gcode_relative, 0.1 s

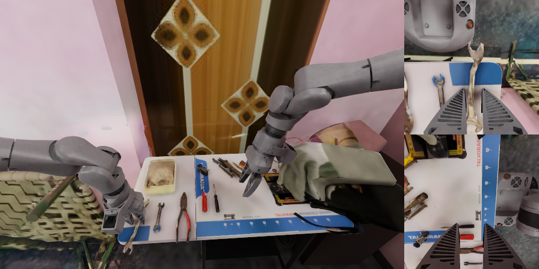R 449 -127 147, 0 23 -97, -100 -2 0, 55. L 394 275 17, 15 0 -99, -5 100 -1, 35. Base. Camera 51 24 632, 84 1 -54, 0 -100 0

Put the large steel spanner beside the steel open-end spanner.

T1 G91 G1 X0.0 Y0.0 Z0.0 A0.0 B0.0 C0.0 S56.2
T2 G91 G1 X4.3 Y-0.1 Z1.1 A0.1 B-0.4 C0.0 S50.3
